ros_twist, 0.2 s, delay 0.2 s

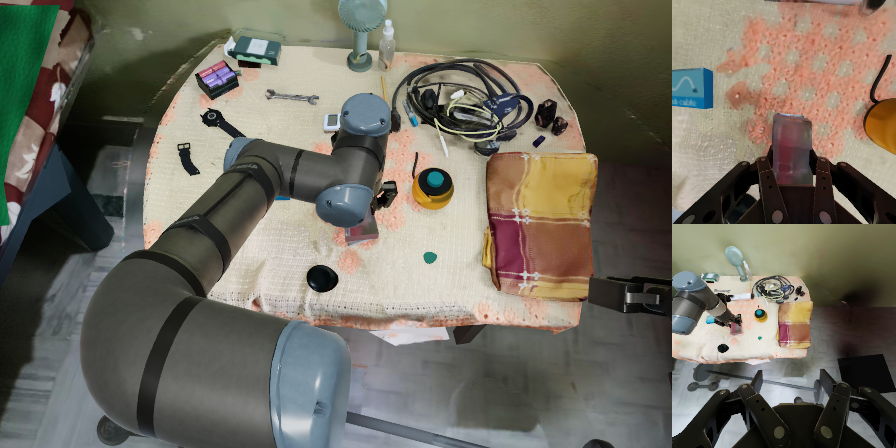R 374 -304 405, 46 1 -89, 2 -100 0, 88. L 638 10 31, 0 0 -100, 21 -98 0, 53. Camera 149 11 948, 45 4 -89, 9 -100 0

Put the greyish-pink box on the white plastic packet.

right_twist: {linear: {x: 0.000, y: 0.000, z: 0.000}, angular: {x: 0.00, y: 0.00, z: 0.00}}
right_gripper: {position: 0.088}
left_twist: {linear: {x: 0.000, y: 0.000, z: 0.000}, angular: {x: 0.00, y: 0.00, z: 0.00}}
left_gripper: {position: 0.013}
